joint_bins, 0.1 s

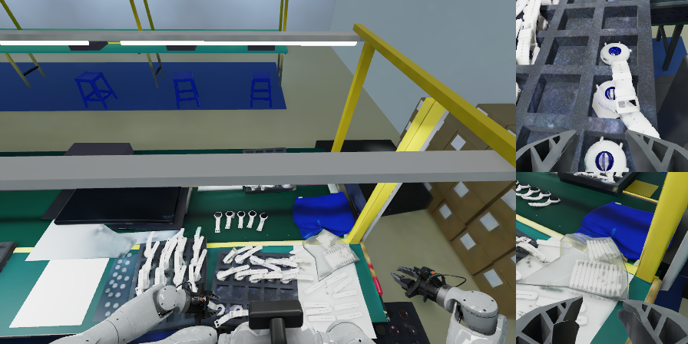R joints -146 -46 170 -101 33 26 78, 257 -511 273, 72 39 -57, 49 -87 3, 32. L joints 64 15 -21 -128 -31 -11 -34, 209 197 96, 9 -68 -73, -99 -2 -11, 34. Camera -82 51 1178, 71 -3 -71, -3 -100 1

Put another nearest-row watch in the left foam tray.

128 128 128 128 128 128 128 102 127 122 135 127 126 131 134 109
